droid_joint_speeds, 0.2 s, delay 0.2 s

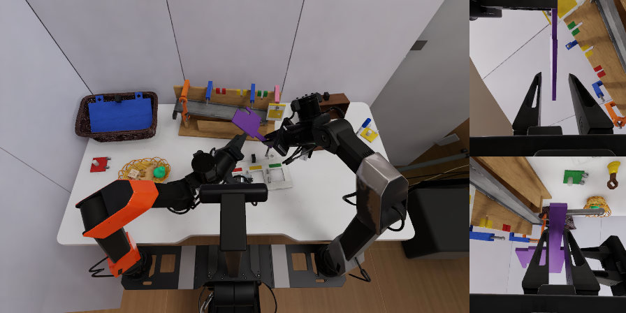R joints 25 98 -89 40 26 146, 320 -104 205, 34 63 -70, -91 40 -8, 16. L joints -61 100 -49 -52 28 129, 308 -23 240, 85 -52 -4, 29 53 -80, 31. Camera -113 -1 855, 50 -1 -87, -1 -100 0

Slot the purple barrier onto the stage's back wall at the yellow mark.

[0.00, 0.00, 0.00, 0.00, 0.00, 0.00, 1.00, 0.06, 0.13, -0.20, 0.07, -0.07, -0.01, 0.68]
